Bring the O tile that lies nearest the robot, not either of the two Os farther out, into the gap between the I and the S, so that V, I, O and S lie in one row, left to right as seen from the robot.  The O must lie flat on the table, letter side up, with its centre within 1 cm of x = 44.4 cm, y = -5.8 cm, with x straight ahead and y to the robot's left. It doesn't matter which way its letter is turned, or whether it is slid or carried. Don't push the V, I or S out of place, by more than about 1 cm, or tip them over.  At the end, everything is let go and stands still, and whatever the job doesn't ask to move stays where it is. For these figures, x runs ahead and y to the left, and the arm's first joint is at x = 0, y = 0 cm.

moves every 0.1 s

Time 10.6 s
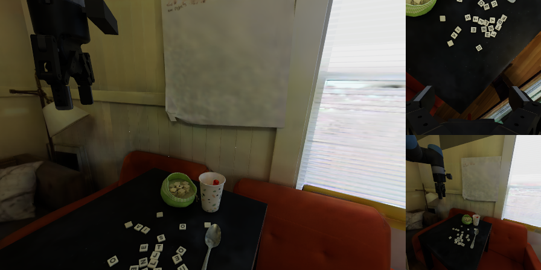C515 R443512331504600501524500403085

R502510499500504500500
R504520499500509500500
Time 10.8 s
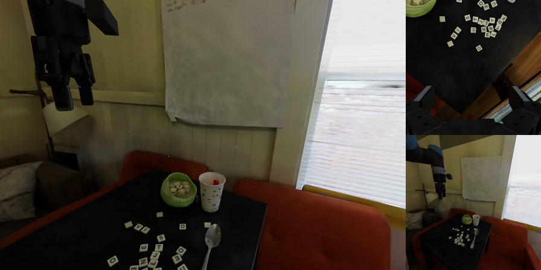C515 R443514331504600501521500402085

R507536497500515501489
R508546496500518501489
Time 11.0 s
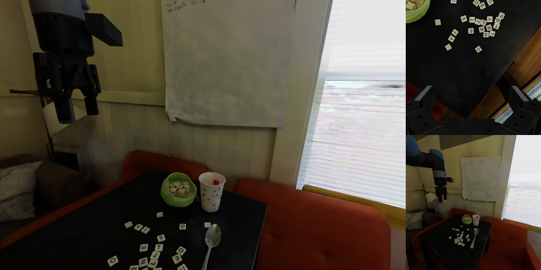C515 R445520330504600501512500401079

R509555495500520501482
R509558496500520501492
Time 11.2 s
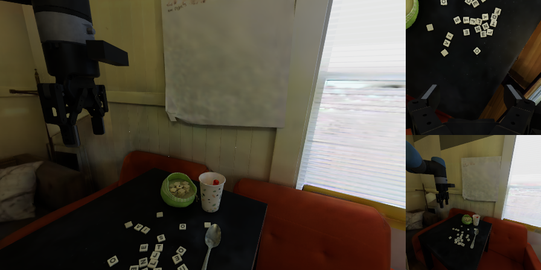C515 R446530330504600500500500400070

R509559496500520502484
R508560495500520502492
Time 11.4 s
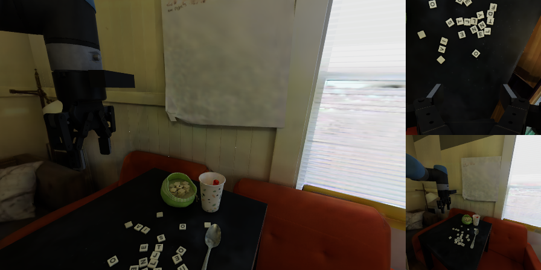C515 R448540329503600500487501401061

R507559496500520501484
R507560496500520501492
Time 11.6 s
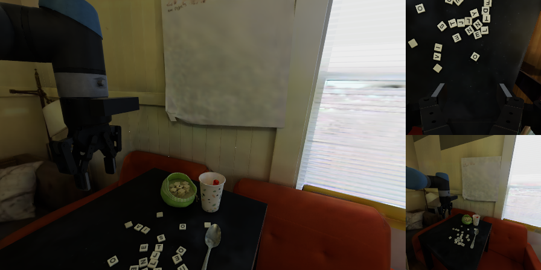C515 R450550329503600500475501403054

R506560496500520501484
R505560496500520502492
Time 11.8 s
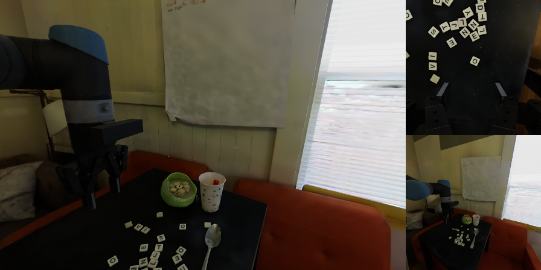C515 R451561328502600500463501407045

R503560497500520502486
R503560497500520502493
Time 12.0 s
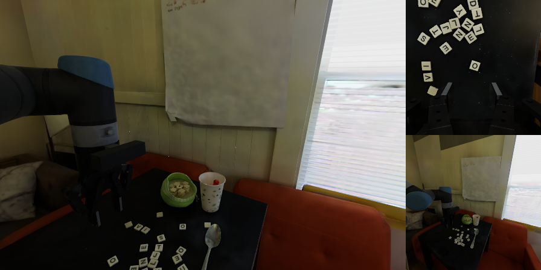C515 R452571328501600500452501412038

R501556497500520501493
R501551497500520501500
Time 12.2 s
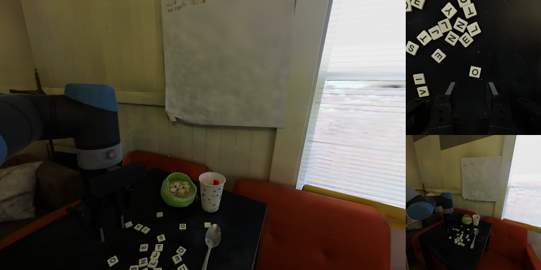C515 R453579328501600500444501417035

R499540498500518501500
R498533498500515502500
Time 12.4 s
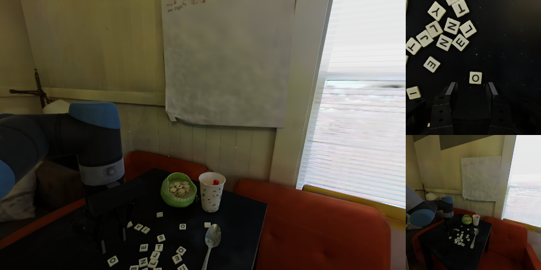C515 R453588328501600500433501426034

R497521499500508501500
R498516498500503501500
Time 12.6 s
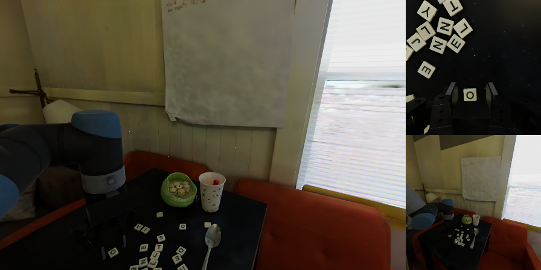C515 R453592328500600500429500429034

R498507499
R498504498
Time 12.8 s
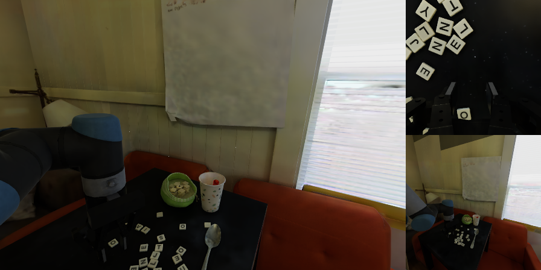C515 R453593328500600500429500429034

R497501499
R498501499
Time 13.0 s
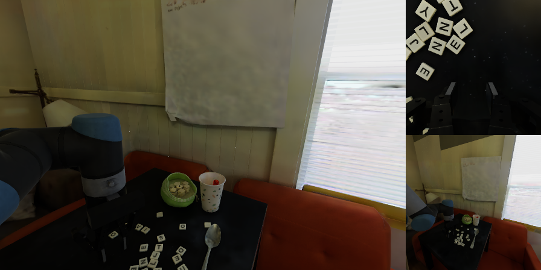C515 R453593327500600500429500429034

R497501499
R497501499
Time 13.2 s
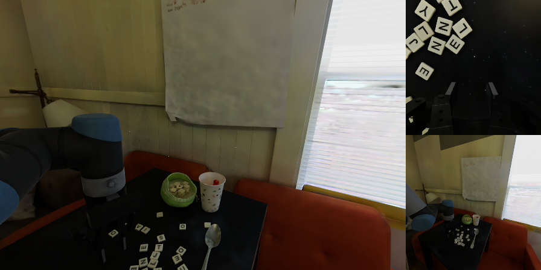C515 R453593327500600500429500429034

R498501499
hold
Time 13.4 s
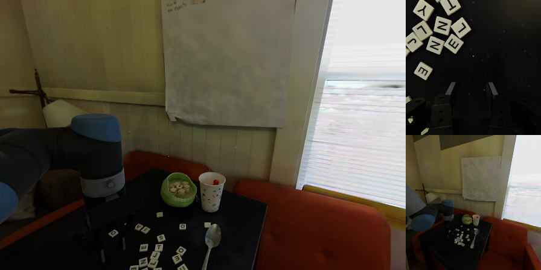C515 R453593327500600500429500429034

hold
R495500508500498500500
R492499517500496500500
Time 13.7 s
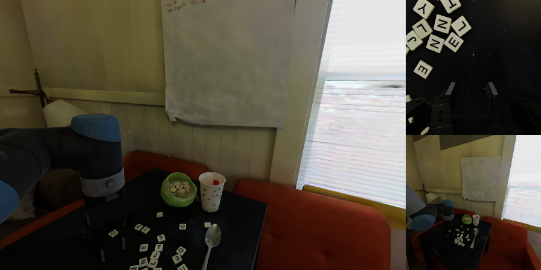C515 R452593329500600500430500428034

R489499524500493500500
R490500524500491500500
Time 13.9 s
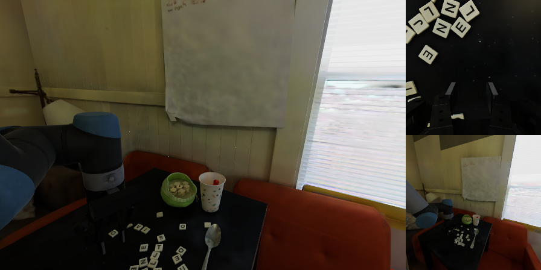C515 R450593333500600500433500425034

R489500524500490500500
R489500524500490500500
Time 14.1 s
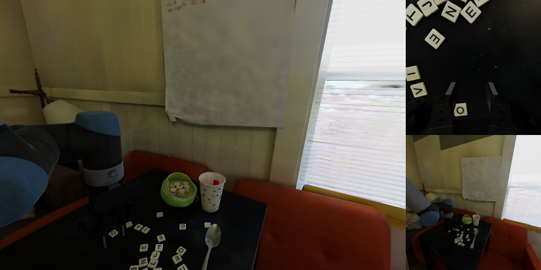C515 R448593337500600500438500421034

R489499524500491500500
R490500524500492500500
